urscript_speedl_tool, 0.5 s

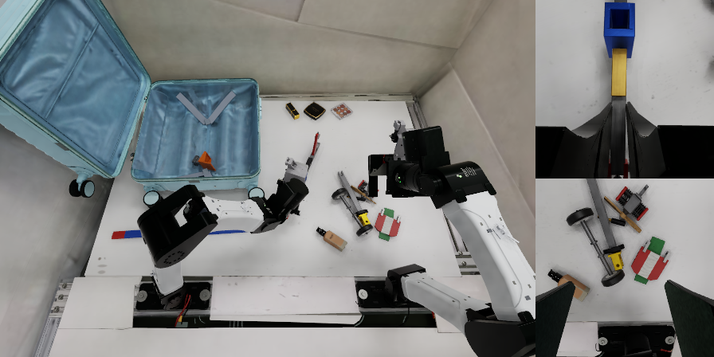R 307 642 349, 0 82 57, 100 0 1, 95. L 78 812 411, 36 56 75, 91 -6 -40, 14. Camera 850, -1 86 51, 100 1 0

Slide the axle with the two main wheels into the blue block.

speedl(in_tool([0.000, 0.000, 0.000, 0.00, 0.00, 0.00]), a=5) # right
rq_move(1) # right
speedl(in_tool([-0.012, -0.003, 0.022, 0.06, 0.00, 0.02]), a=5) # left
rq_move(255) # left
